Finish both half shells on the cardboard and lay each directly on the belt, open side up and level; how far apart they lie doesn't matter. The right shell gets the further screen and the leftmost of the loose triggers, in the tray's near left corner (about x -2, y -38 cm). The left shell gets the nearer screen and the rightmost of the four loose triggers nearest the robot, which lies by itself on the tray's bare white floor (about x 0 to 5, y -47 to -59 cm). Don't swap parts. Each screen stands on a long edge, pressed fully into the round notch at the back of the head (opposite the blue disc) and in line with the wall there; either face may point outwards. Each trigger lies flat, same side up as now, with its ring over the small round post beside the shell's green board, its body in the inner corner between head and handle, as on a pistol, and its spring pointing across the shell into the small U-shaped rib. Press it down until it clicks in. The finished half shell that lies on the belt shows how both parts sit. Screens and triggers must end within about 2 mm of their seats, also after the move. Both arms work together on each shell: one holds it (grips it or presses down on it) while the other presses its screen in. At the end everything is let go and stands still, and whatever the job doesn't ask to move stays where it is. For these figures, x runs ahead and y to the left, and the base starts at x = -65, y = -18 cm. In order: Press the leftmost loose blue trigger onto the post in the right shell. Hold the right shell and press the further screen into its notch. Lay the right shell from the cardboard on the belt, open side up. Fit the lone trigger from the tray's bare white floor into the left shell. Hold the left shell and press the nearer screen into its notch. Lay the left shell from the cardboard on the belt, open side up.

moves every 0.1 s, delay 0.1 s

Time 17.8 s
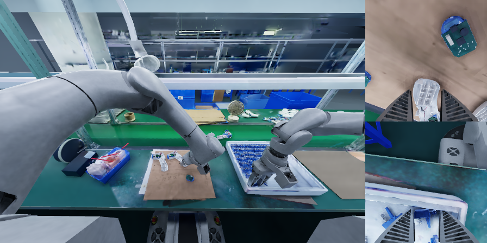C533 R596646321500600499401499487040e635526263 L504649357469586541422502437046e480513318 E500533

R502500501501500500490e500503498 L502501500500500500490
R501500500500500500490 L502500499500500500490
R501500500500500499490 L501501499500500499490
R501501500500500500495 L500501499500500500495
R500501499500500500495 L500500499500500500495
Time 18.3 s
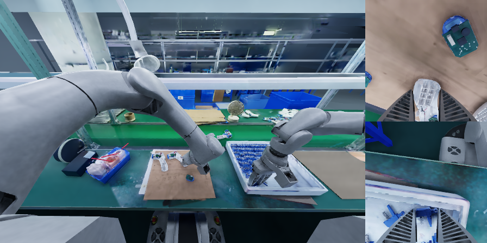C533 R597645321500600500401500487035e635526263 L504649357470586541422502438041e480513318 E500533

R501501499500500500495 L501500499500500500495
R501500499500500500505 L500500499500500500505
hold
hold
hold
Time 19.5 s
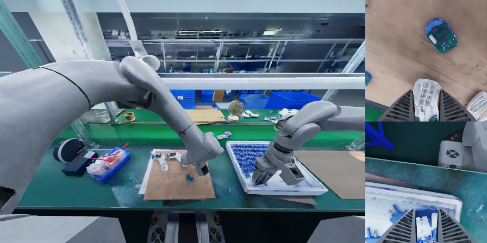C533 R596637320500600499401500489035e635526261 L503644353475586544415502447041e476507319 E500533

R474481515501521499500 L477490473500534500500
R465489516501528498500 L479492474500534500500
R462495515501531497500e496474532 L480496475500534500500
R460497511500532497500 L481498477500533500500
R459498511499532498500 L482504480500531501500
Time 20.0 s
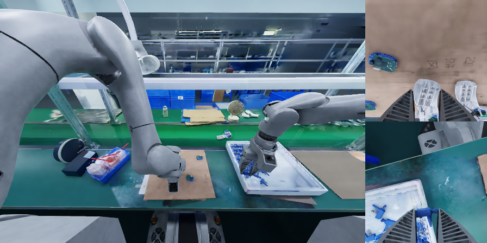C533 R580628327501600501405500532035e634516271 L492642341504586551400503504041e468494318 E500533

R459501510498532498500 L483509482500530501500
R455503510499533497500e471483558 L490513488500520500500
R452504510499534497500e463490561 L496515495501510500500
R449504511499535497500 L501512499501504500500
R447506512498535497500 L502508500
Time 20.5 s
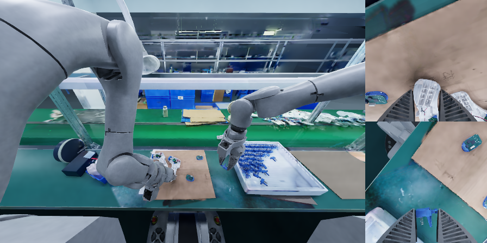C533 R555625335501600499440502580035e620510296 L486648334521586546407502538041e474497317 E500533

R444510511498536497500 L502503502e492504504
R440512511499537497500 L501500503e490502504
R445514507498533497500 L498500503
R450515503497529498500 L499500502
R456515501498524498500 L499500502
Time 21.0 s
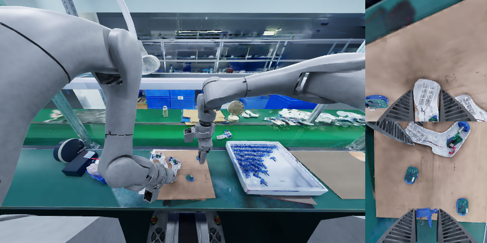C533 R526627343502600497497503600035e591523320 L486649334521586546408502538041e473500318 E500533

R453507511501523499500e442490514 L500500502
R444506516502525498500e435497510 Le492500503
R435507519503527498500e428501506 Le490500503
R432512517503527498500e426503500
R433515515503525499500e426505493
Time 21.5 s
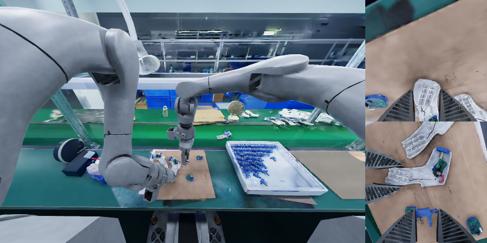C533 R504632346502600495537504593035e566525324 L486649334521586546408502538041e471500319 E500533

R452517512503516499500
R472519507502507500500
R488519499
R495515497e493503498 Le491501503
R499508497e496497499 Le492501503
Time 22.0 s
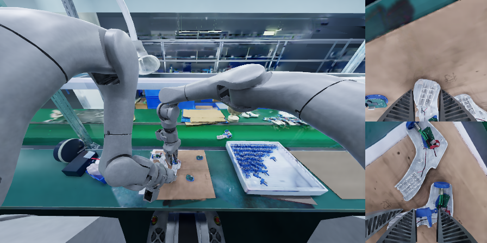C533 R488641350503600497555501583035e547529322 L487649334521586546408502539041e470500319 E500533

R497500500
R497499498
R498500498
R499500498
hold
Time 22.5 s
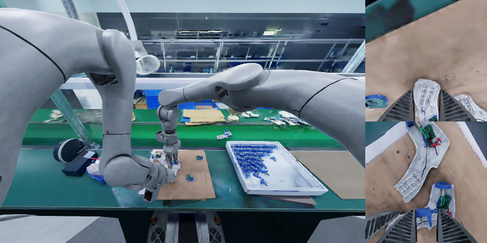C533 R487642350503600497555501584035e546528322 L486649334521586546408502538041e469500319 E500533

hold
hold
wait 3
R500500501
R501500502
R501501503500499500500e498492500
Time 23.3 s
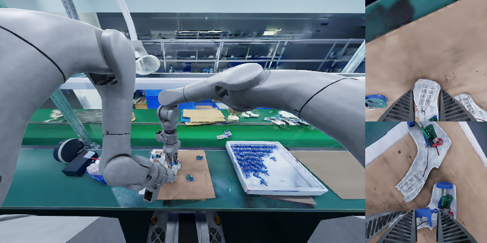C533 R487642349502600497555501583035e546528322 L486649334521586546408502538041e468500319 E500533

R501502502e498491500
R498501504
R499504503
R500507502
R500508500
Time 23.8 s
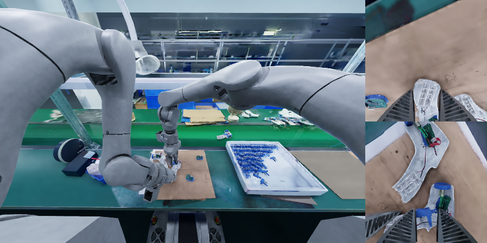C533 R488643350502600497554501584035e546526322 L486649334521586546408502538041e468500319 E500533

R499506499
R499506499
R500507500
R501506500
R500505500
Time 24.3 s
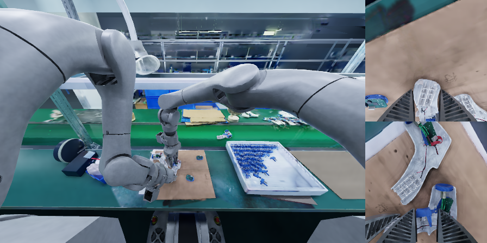C533 R487646350502600497554502584035e545528321 L486649334521586546408502539041e468500319 E500533

R501505500
R501504501e498497500
R501502501e498496500
hold
hold
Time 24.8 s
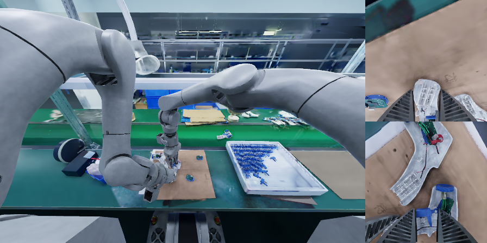C533 R487647350502600496555502584035e545528321 L486649334521586546408502539041e468500319 E500533

hold
R500501501501499500514
R500501501501499500508
hold
hold
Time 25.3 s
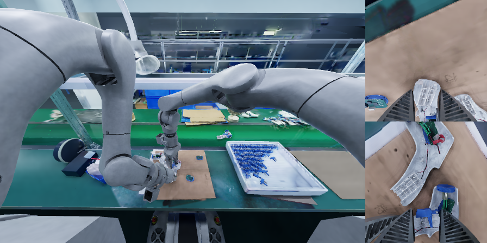C533 R487647350502600497554502584043e545528321 L486649334521586546408502539041e468500319 E500533

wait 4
R500494499
R500487499
R500476499500499500500
R500468499499497500500
R506473501499488499519
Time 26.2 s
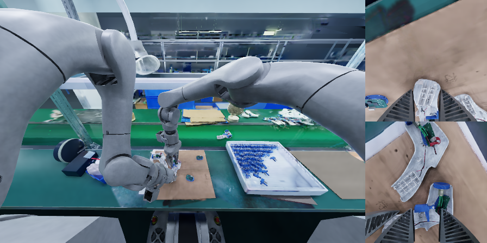C533 R488641350503600498553500585043e546524322 L486649334521586546408502539041e468500319 E500533

R512481503499480498519
R517488501498474497511
R520491502498470497500
R520493502498467497500e514471500
R522493504499466497500e516469500
